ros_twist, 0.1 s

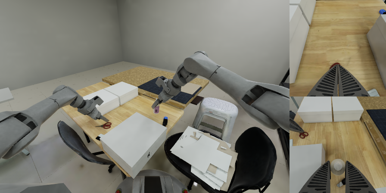R 425 -37 179, 40 38 -83, 70 -72 2, 46. L 425 320 49, 37 -35 -86, -67 -74 1, 0. Base. Camera -233 26 628, 87 2 -50, 1 -100 -2

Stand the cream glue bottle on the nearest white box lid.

right_twist: {linear: {x: -0.088, y: 0.025, z: 0.012}, angular: {x: 0.01, y: 0.07, z: -0.30}}
right_gripper: {position: 0.041}
left_twist: {linear: {x: 0.000, y: 0.000, z: 0.000}, angular: {x: 0.00, y: 0.00, z: 0.00}}
left_gripper: {position: 0.000}
cmd_vel: {linear: {x: 0.000, y: 0.000}, angular: {z: 0.00}}
